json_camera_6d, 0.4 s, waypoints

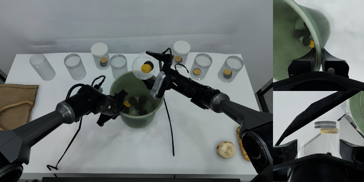R 32 -93 687, -80 -49 34, -33 84 43, 82. L -66 75 732, 24 24 94, -62 79 -4, 9. Camera 864, -2 -49 -87
{"right": {"position": [0.032, -0.093, 0.687], "rotation": [0.497, -0.236, 0.835, -0.329, 0.839, 0.433], "gripper": 0.082}, "left": {"position": [-0.066, 0.075, 0.732], "rotation": [0.748, 0.571, -0.337, -0.617, 0.786, -0.038], "gripper": 0.009}}

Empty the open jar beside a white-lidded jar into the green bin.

{"right": {"position": [0.023, -0.088, 0.672], "rotation": [0.532, -0.395, 0.749, -0.257, 0.767, 0.587], "gripper": 0.041}, "left": {"position": [-0.066, 0.074, 0.732], "rotation": [0.748, 0.571, -0.338, -0.617, 0.786, -0.037], "gripper": 0.000}}
